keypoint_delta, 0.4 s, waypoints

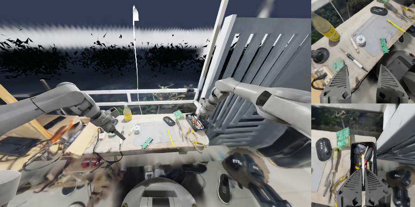R 405 569 609, -5 96 26, 98 0 19, 8. L -267 530 415, 20 95 24, 76 0 -65, 119. Base. Camera 666, 0 54 84, 100 0 0

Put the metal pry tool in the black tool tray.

R499531501507500502492500499 L500500500500500500500500500 B500500500
